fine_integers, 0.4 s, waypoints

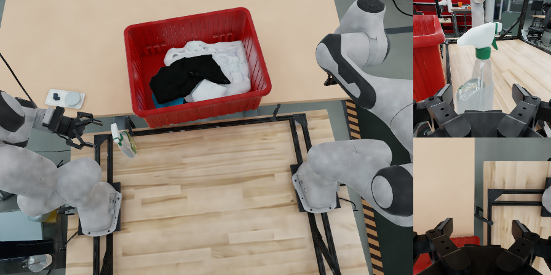R 330 -471 302, -1 -1 -100, -100 3 1, 85. L 228 416 162, -28 -91 -31, -96 28 3, 85. Camera -183 5 1217, 32 -2 -95, -10 -100 -1
33012,-47078,30171,21757,-22410,22,8492,22814,41579,16235,11999,-15763,8349,8472

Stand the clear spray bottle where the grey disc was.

33008,-47078,30167,21757,-22409,21,8494,22411,40861,17276,11895,-15476,8917,8465
